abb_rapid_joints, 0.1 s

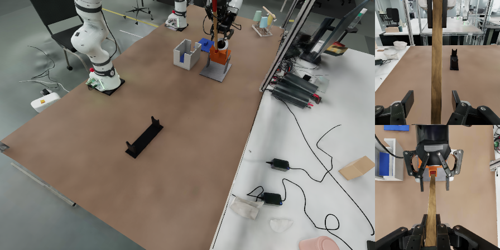R joints 15 17 14 -75 4 98 -63, 587 -198 437, 2 18 -98, 100 0 2, 17. L joints -28 43 -19 -73 -69 143 101, 596 -137 332, 2 -93 -37, -100 -2 0, 66. Camera 854 -1140 861, -21 54 -82, 89 45 7
T_ROB_R: MoveAbsJ [14.6,17.4,13.6,-75.1,4.2,97.8,-62.6], vmax, fine, tool0;
T_ROB_R: g_MoveTo 16.8;
T_ROB_L: MoveAbsJ [-28.2,42.8,-19.3,-73.4,-68.9,142.8,101.0], vmax, fine, tool0;
T_ROB_L: g_MoveTo 66.0;

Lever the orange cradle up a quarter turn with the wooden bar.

T_ROB_R: MoveAbsJ [14.9,19.3,13.5,-72.6,2.1,96.6,-62.7], vmax, fine, tool0;
T_ROB_R: g_MoveTo 0.4;
T_ROB_L: g_MoveTo 66.5;
